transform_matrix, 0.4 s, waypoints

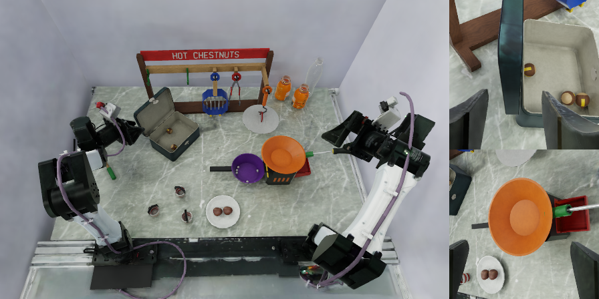R 247 -340 308, 80 28 -54, -6 -85 -52, 88. L 419 301 142, 77 -62 -16, -60 -79 15, 46. Camera -175 17 953, 52 -4 -85, -2 -100 3
right matrix: 0.601 -0.056 0.797 0.247 -0.446 -0.851 0.277 -0.340 0.663 -0.522 -0.537 0.308; gripper: 0.088
left matrix: 0.220 -0.599 0.770 0.419 0.019 -0.787 -0.617 0.301 0.975 0.150 -0.162 0.142; gripper: 0.046

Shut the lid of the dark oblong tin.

right matrix: 0.601 -0.054 0.797 0.247 -0.446 -0.851 0.278 -0.339 0.663 -0.522 -0.536 0.308
left matrix: 0.176 -0.607 0.775 0.437 0.003 -0.787 -0.617 0.296 0.984 0.111 -0.137 0.155; gripper: 0.002
